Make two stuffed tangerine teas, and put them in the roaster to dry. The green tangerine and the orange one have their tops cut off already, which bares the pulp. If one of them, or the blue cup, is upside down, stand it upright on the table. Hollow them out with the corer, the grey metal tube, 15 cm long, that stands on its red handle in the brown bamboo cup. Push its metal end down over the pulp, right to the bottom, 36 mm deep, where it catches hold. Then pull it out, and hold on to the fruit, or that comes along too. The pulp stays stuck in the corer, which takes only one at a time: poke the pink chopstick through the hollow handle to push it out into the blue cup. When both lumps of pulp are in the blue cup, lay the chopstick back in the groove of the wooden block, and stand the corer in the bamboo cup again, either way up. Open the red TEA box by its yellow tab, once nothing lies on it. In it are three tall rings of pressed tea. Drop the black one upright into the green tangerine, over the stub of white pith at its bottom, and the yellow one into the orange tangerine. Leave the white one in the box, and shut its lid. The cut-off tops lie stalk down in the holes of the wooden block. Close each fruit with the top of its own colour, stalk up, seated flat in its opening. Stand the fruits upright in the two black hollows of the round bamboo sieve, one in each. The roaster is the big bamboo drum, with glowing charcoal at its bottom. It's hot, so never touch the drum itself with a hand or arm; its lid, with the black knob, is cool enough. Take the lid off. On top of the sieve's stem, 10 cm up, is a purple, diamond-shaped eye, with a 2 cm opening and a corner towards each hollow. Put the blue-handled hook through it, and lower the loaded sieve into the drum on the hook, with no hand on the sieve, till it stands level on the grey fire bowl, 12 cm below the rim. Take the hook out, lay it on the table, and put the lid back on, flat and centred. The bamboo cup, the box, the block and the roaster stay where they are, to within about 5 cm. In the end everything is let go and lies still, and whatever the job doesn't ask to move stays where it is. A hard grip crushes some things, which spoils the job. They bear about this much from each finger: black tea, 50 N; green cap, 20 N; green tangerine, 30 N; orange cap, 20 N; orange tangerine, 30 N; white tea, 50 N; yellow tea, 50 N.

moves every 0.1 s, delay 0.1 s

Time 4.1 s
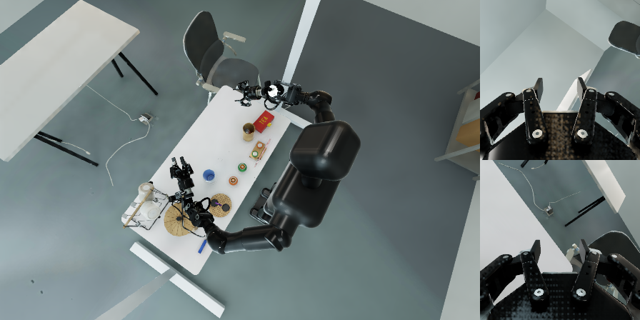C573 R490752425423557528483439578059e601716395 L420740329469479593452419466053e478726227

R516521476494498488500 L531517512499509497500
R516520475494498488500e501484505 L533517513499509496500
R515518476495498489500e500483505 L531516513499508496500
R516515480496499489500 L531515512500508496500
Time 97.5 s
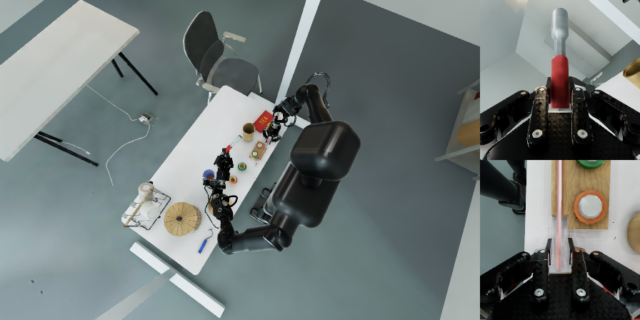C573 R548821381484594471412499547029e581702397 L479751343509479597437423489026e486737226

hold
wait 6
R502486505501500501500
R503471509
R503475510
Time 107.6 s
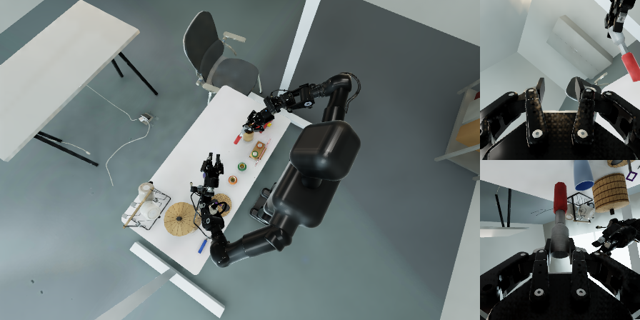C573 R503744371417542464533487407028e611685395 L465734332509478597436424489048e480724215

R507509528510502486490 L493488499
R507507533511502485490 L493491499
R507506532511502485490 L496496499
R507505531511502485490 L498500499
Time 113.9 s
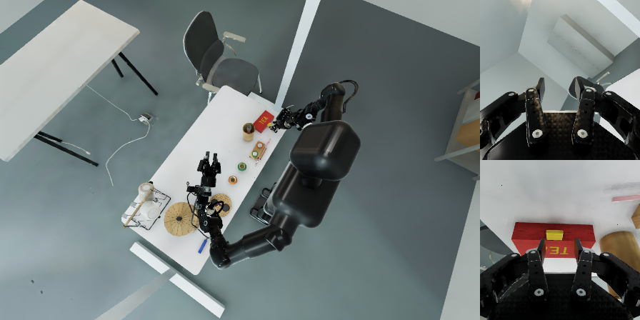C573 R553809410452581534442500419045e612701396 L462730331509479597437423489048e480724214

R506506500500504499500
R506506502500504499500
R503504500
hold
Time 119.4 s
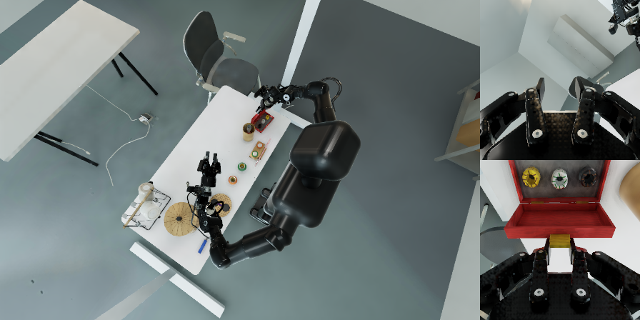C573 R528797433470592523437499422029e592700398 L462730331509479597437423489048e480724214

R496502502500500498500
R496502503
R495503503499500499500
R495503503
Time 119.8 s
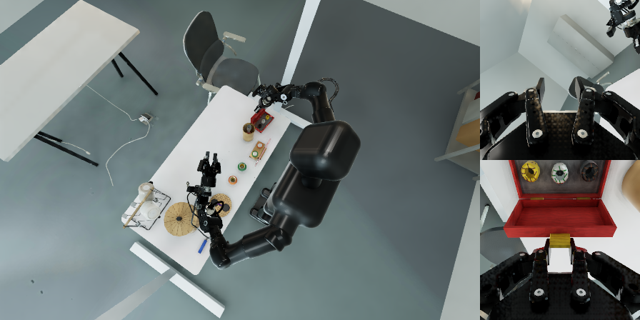C573 R526798435471593523437499422029e589701398 L462730331509479597437423489048e480724214

R496502502
R499502500500499499520
R500501499500499499520
R500500499499500499514
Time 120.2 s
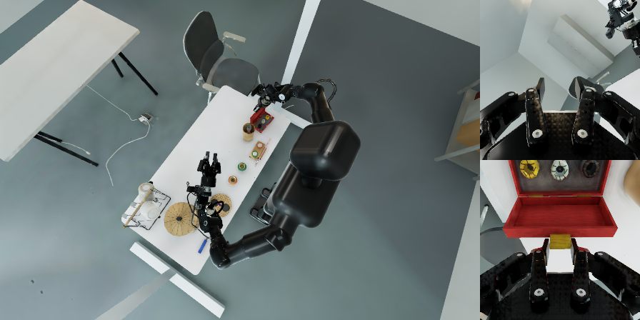C573 R525798436471593522437499422039e587702398 L462730331509479597437423489048e480724214

R499500500
hold
hold
hold
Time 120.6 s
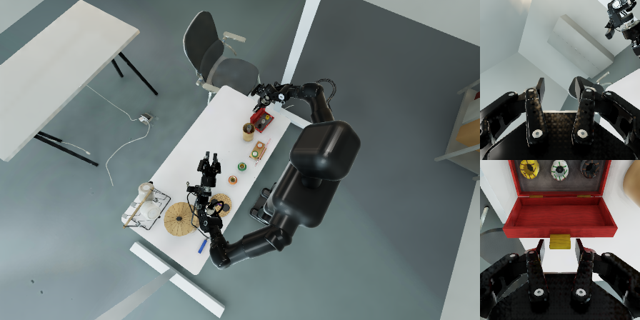C573 R525798436472594522437499422047e588702398 L462730331509479597437423489048e480724214

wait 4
R502484498
R505469496
R515474492502497503495
R525488485503495504495
R525498487501496502495
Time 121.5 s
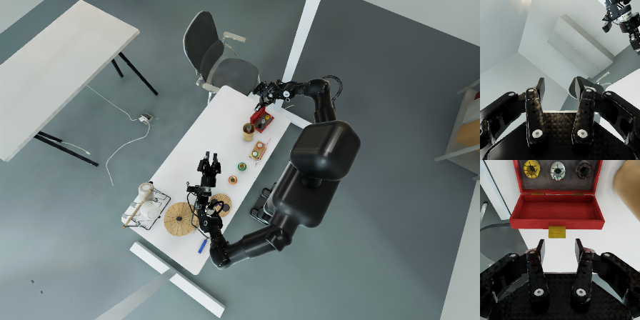C573 R528790432469593522440499420045e594697398 L462730331509479597437423489048e480724214

R525505488501497502495
R527510485503496503495
R531513482502495502500
R521509489501497502500
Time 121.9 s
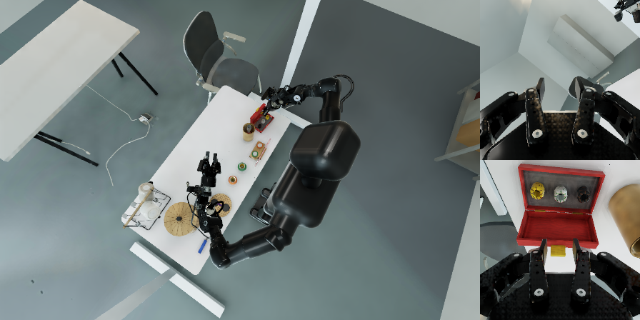C573 R537792426464590523445499416039e605694397 L462730331509479597437423489048e480724214

R517507492501498501500
R516506491501497501500
R516505491501498501500
R514504493501499501500
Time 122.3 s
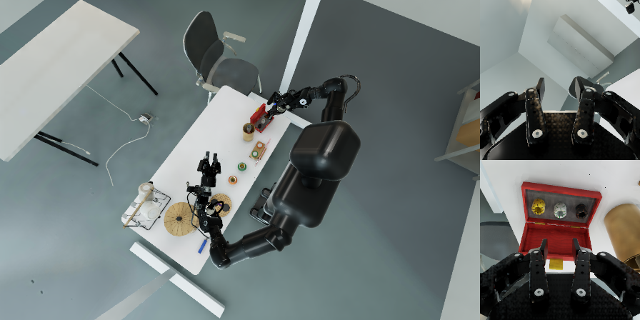C573 R543795421461589522449499414039e610692396 L462730331509479597437423489048e480724214

R511504494501499501500
R509503495
R508503496500499501500
R508503497501498501500
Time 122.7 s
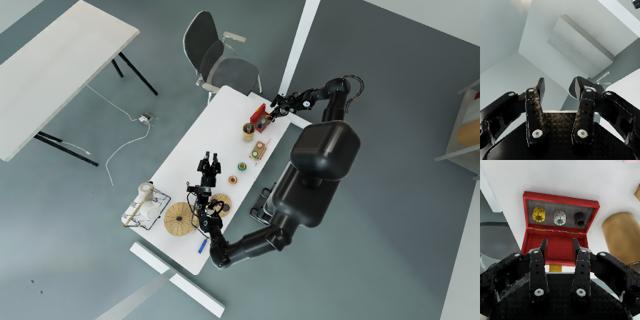C573 R547796419459588523450499413039e613691396 L462730331509479597437423489048e480724214

R509503496
R507502496
R504501498
R502501500
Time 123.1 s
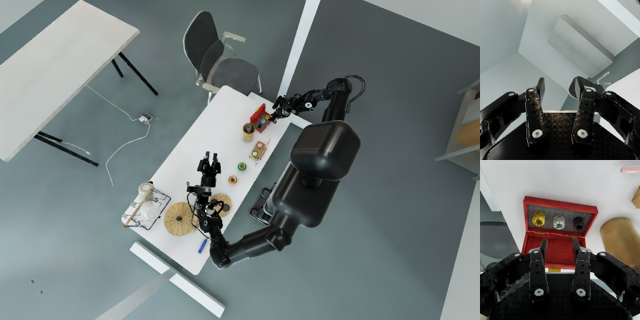C573 R549797417458588523452499412039e614691395 L462730331509479597437423489048e480724214

hold
hold
R491510496
R481521491500499500500
R481521488
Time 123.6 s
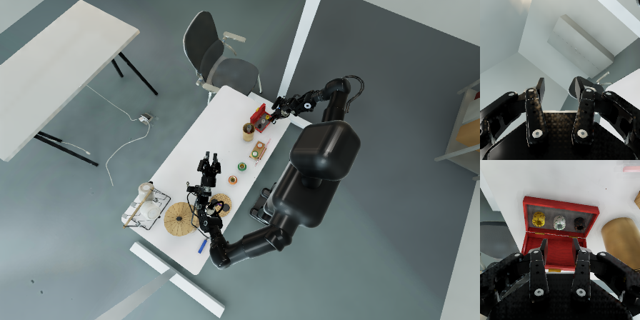C573 R547799417458588524451500413039e612693396 L462730331509479597437423489048e480724214

R482521489
R480523490
R481521489500499500500
R485519493
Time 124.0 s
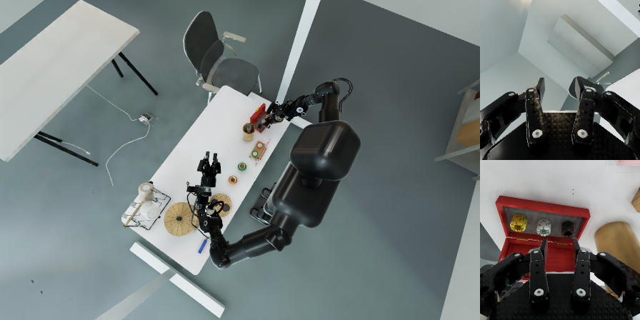C573 R539808413458588523452500412039e604701397 L462730331509479597437423489048e480724214

R488517498
R492512499
R494510500
R495510501
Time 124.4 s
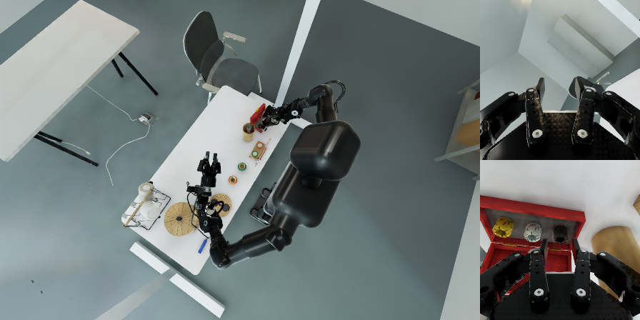C573 R535814413458588523453500412039e599707397 L462730331509479597437423489048e480724214

R495509501
R496508500
R498504500
R498504500
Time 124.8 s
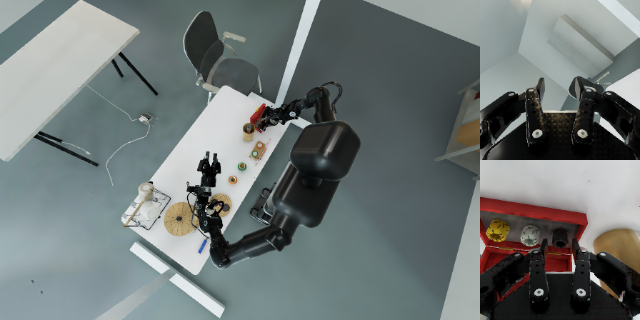C573 R533817413458588523453500412039e597709397 L462730331509479597437423489048e480724214

R497506501
R497506501
R497505501
R498503501
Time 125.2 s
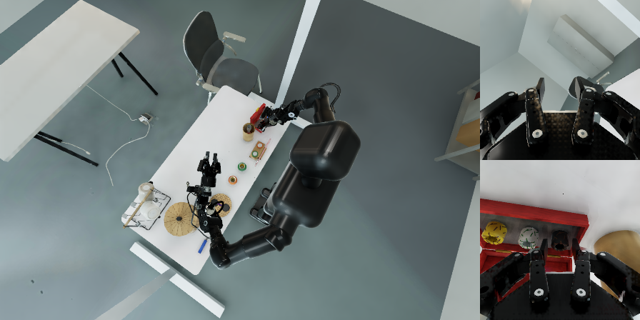C573 R533819414458588523453500412039e595710397 L462730331509479597437423489048e480724214

R499502500500500500493
R500501499500500500493
R500500499500500500487
R500500500500500500487
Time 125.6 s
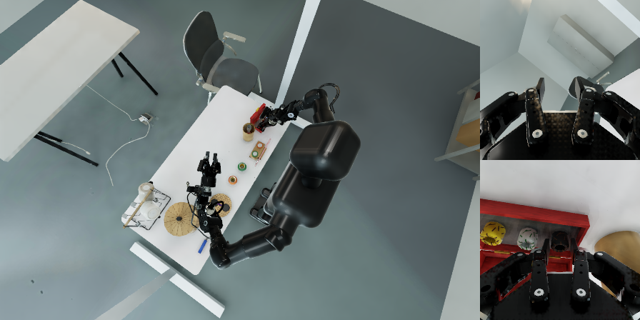C573 R532819414458588523453500412031e595711396 L462730331509479597437423489048e480724214

R500500500500500500489
R500500500500500500493
R500500500500500500493
R500500500500500500493
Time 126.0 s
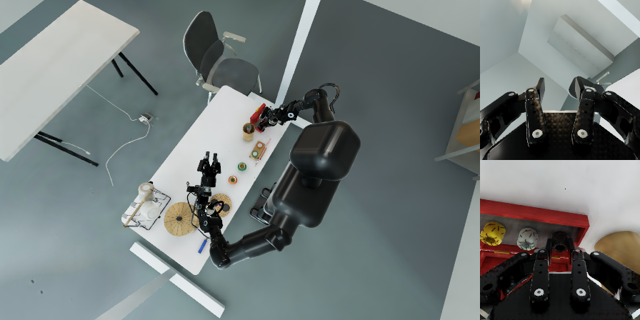C573 R532819414458588523453500412026e595710397 L462730331509479597437423489048e480724214

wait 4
R501486499
R502472499
R501468489499496500490
R503472477499492499490
R502482468499489499504
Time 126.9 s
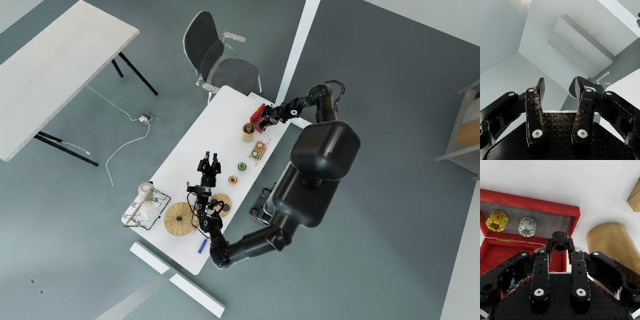C573 R533810410458588520457500410026e599705397 L462730331509479597437423489048e480724214

R500490466499489499500
R500495465499489498490
R496494464499488498490
R493494464499487499504
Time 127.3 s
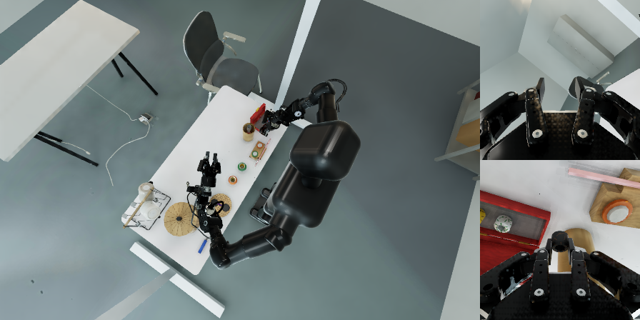C573 R533806396457590512472499404026e600702398 L462730331509479597437423489048e480724214

R491494464499487500500
R489494465499488499490
R485494465499488500490
R482494466499488501504
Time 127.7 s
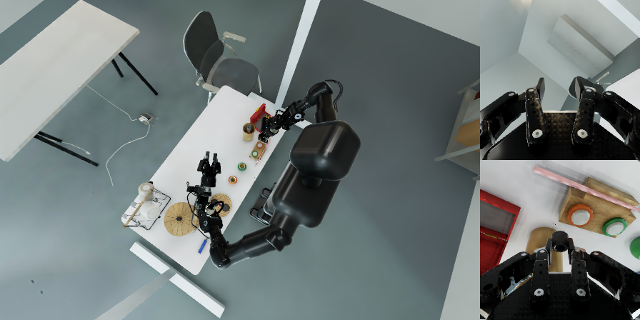C573 R529804382457590503489498401026e596702398 L462730331509479597437423489048e480724214

R482494466499487501500
R480494466499487501490
R479494467499488501490
R479494467500488501504
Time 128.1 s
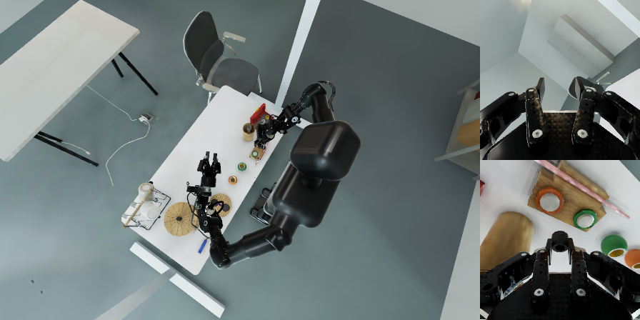C573 R522802369457590495506497400026e589704397 L462730331509479597437423489048e480724214

R478494468500487502500
R478494468500487502490
R479494469500488502490
R479493467500488502504
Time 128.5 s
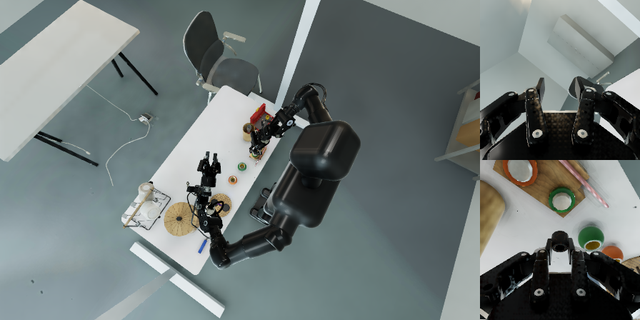C573 R513800357457589487524498403026e580706396 L462730331509479597437423489048e480724214

R479494467500488502500
R480494468500488502490
R482495471500489502490
R485495475500491502504
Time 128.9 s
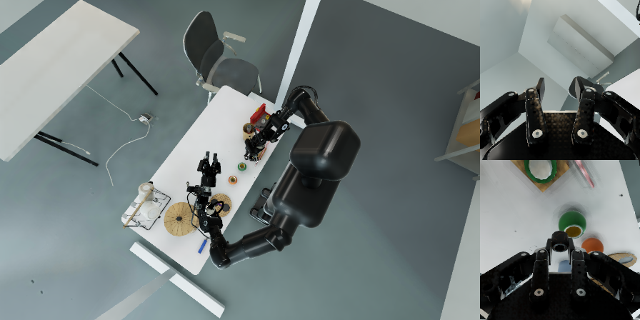C573 R506798344458589481539498408026e570707392 L462730331509479597437423489048e480724214

R488496480500493502500
R492497487500495501490
R495504493
R496508496501499501504
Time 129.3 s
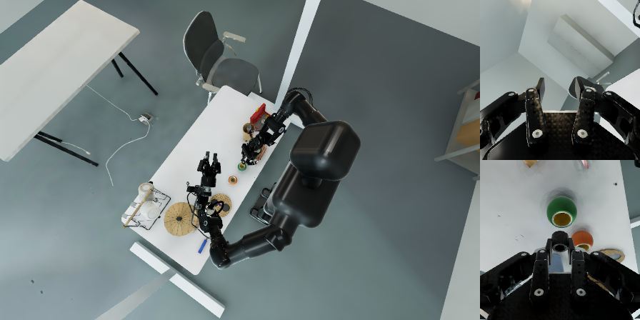C573 R501798337458588477547499412026e565709389 L462730331509479597437423489048e480724214

R499510496
R500509497500499500490
R499508498
R499507498500499500504
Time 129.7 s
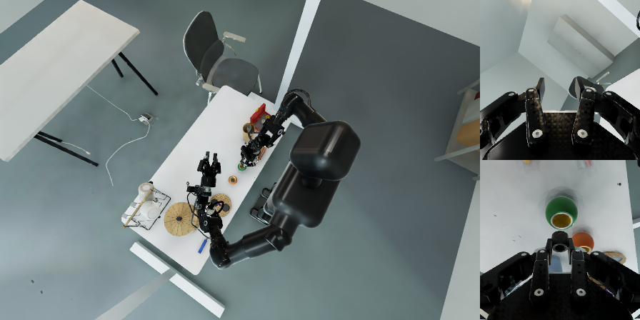C573 R500801336458588477548500412026e563710388 L462730331509479597437423489048e480724214

R500507497
R500507498500499500490
R500504498
R500501499500500500504
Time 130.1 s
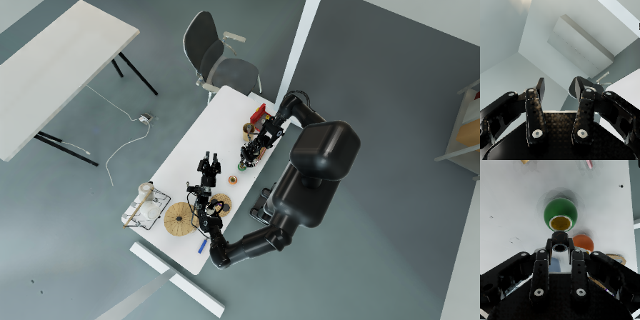C573 R500803336458588477549500413026e563712387 L462730331509479597437423489048e480724214

hold
R501500500500500499490
R501507500
R500511500500500500504
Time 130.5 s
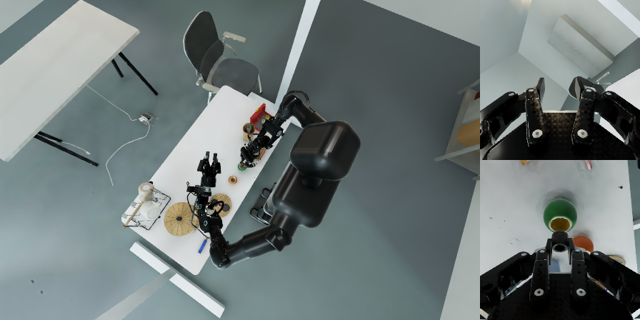C573 R500804336458588477549500413026e563712387 L462730331509479597437423489048e480724214

R502511500
R502509499499500500490
R501508499
R502506500500500499504
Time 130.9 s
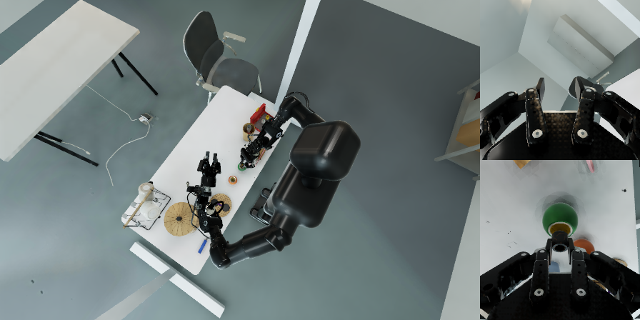C573 R500807336458587476549500413026e562714386 L462730331509479597437423489048e480724214

R501506500
R501507500500500500490
R501507500
R501507500500500500504
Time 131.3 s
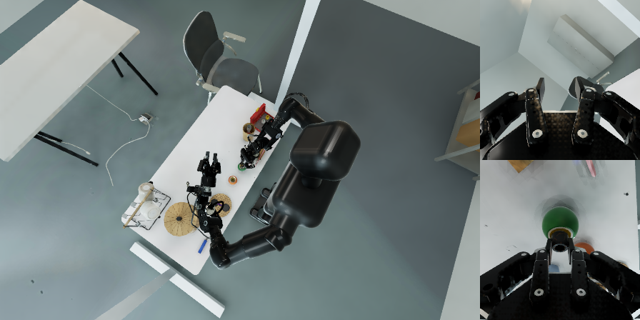C573 R500810336458587476549500413026e562716385 L462730331509479597437423489048e480724214

R500505500
R501503500500500499490
hold
R501500500500500500504
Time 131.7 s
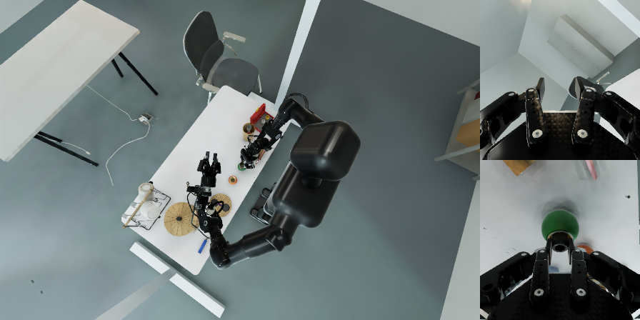C573 R500811336458588476549500413026e562716385 L462730331509479597437423489048e480724214

hold
R501500500500500500490
hold
R500500501501500500504
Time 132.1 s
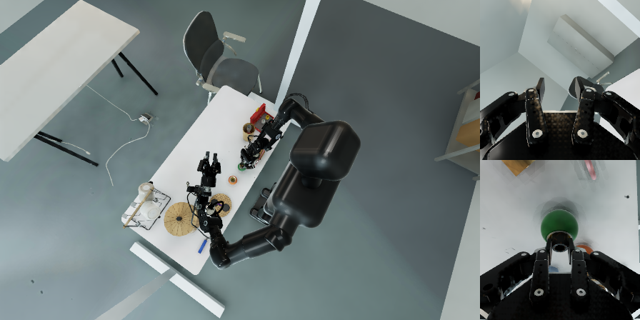C573 R500811335458587476549500413026e562716385 L462730331509479597437423489048e480724214

R500500500500500500514
R500500499500500500513
R500500500500500500510
hold
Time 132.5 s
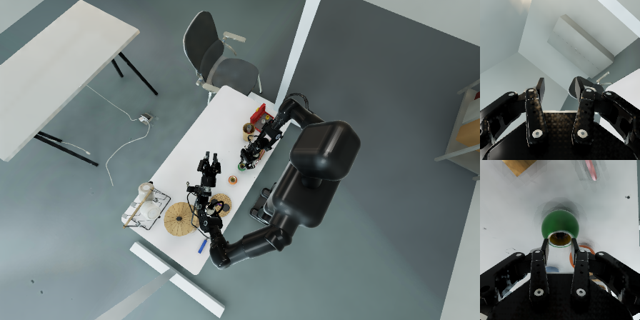C573 R500811336458588476549500413036e562716385 L462730331509479597437423489048e480724214

hold
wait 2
R504486502
R509472505
R504474506
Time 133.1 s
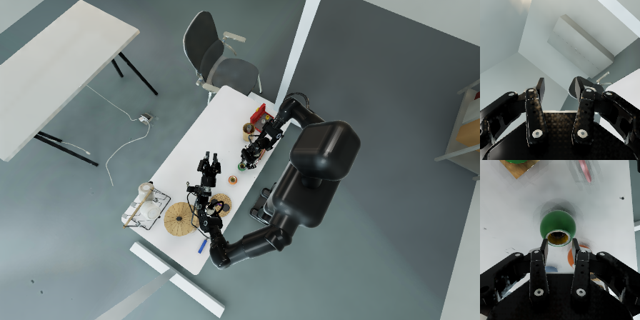C573 R502808336459588476549499413038e563715386 L462730331509479597437423489048e480724214

R508486518500503501500
R514494528499505501500
R517497532500505500500
R518500532500506500500
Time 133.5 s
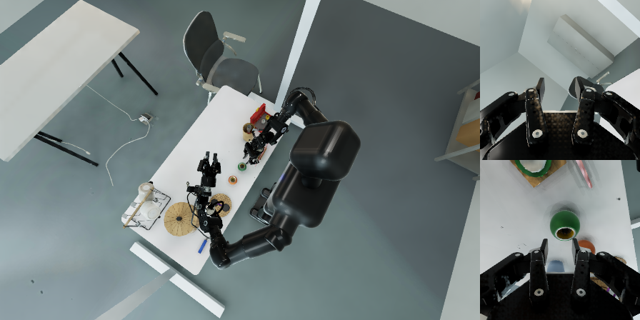C573 R506803343457587477546499411038e570709392 L462730331509479597437423489048e480724214

R517502532499507501500
R520505535499507500500
R514504524499505500500
R513503524500505500500
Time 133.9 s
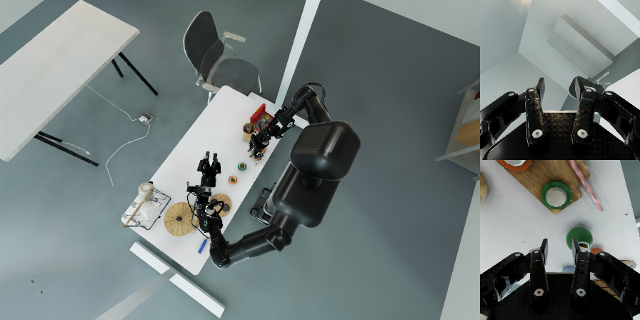C573 R514803354455587479538498408038e580706396 L462730331509479597437423489048e480724214

R516503528500505501500
R520504534500507500500
R514503524500505500500
R513503524500505501500
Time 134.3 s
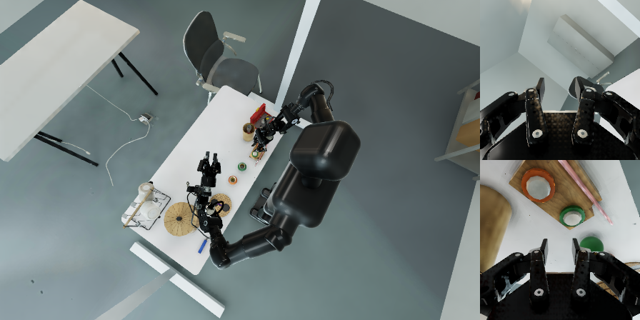C573 R520804364453586482532498405038e588704397 L462730331509479597437423489048e480724214

R516503529499506501500 Le503505499
R520504536500507500500 Le503505499
R513503525501505500500
R513503524501505500500
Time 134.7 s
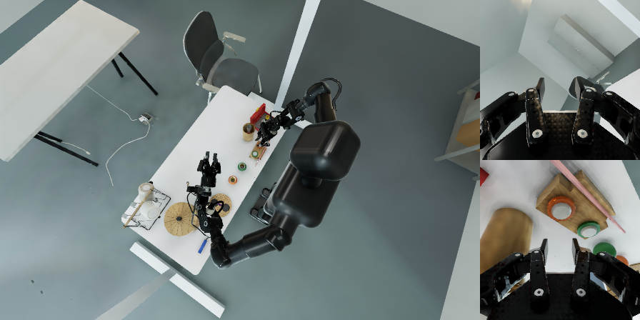C573 R526805375450585485525497403038e596702398 L463731331509479597437423489048e481725214

R514502529500506501500
R518503537500507501500
R513503525500505501500
R513503525501505501500
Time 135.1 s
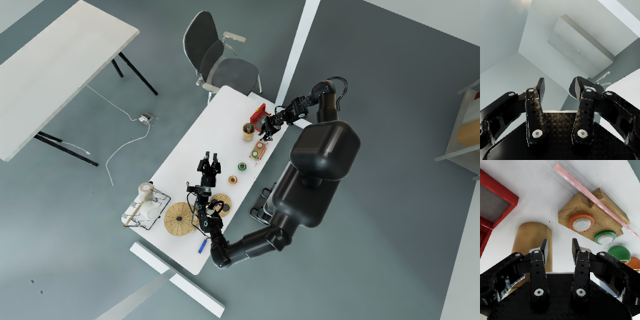C573 R531806385448585488517497402038e601700398 L462730331509479597437423489048e481725214

R514502529500505501500
R517503537501507501500
R511502526501505500500
R512503524501505500500
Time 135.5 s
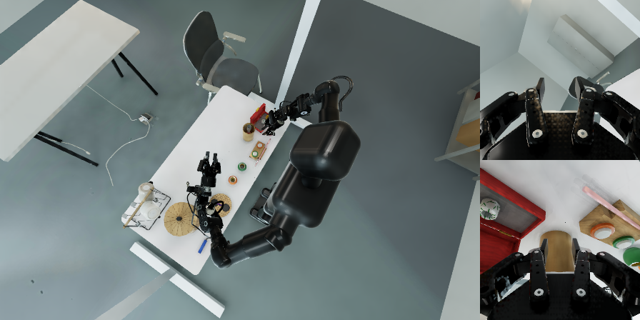C573 R537807396446584492510497401038e604699397 L462730331509479597437423489048e481725214

R512502530500506502500
R516503537501507502500
R511502526501505501500
R510502524501505501500
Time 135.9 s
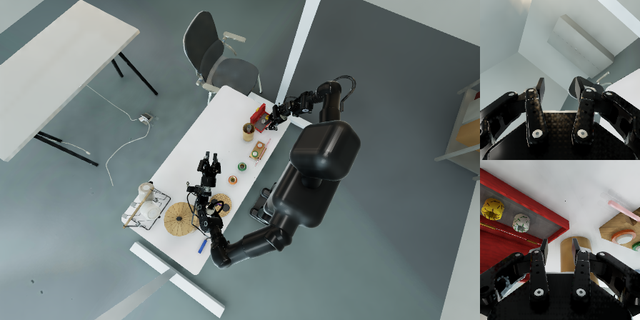C573 R542808408444583497502498400038e607699397 L462730331509479597437423489048e481725214

R511502529501506502500
R514503534501507501500
R510503524501504501500
R508502519501503501500
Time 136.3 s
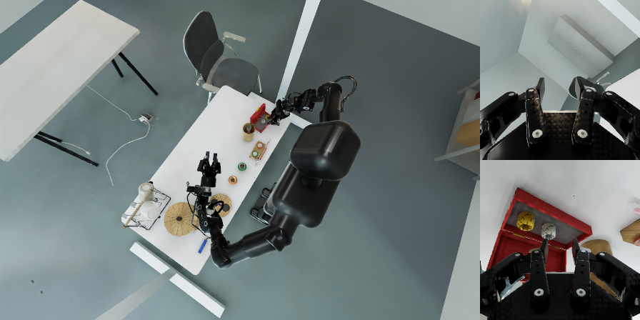C573 R547809418442582502495499400038e607700397 L462730331509479597437423489048e481725214

R507503517500504501500 Le503505499
R507502517501504501500 Le503505499
R505502513
R504502511500502501500
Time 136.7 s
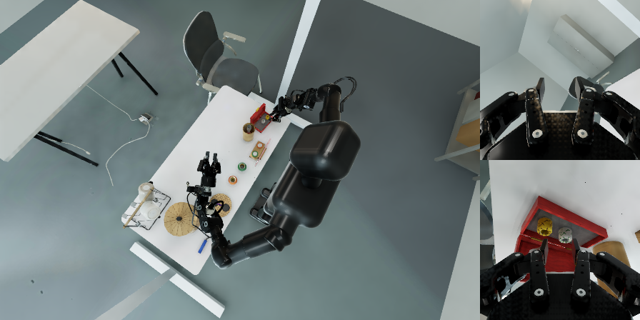C573 R550810425442581505490499401038e607702397 L463731331509479597437423489048e482726214

R503501509
R503502507501502500500
R502501507
R502501507500501501500
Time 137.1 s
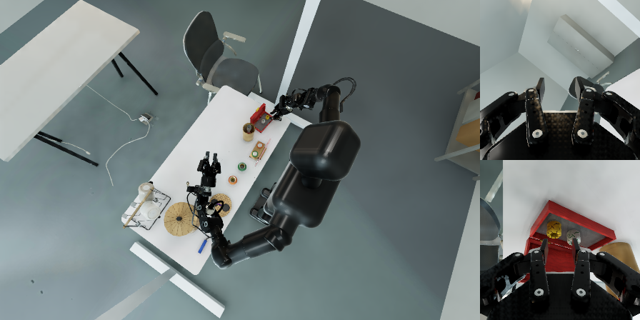C573 R551810428441581507488500401038e607703397 L462730331509479597437423489048e482726214

R502501507500502501500
R502501505
hold
hold
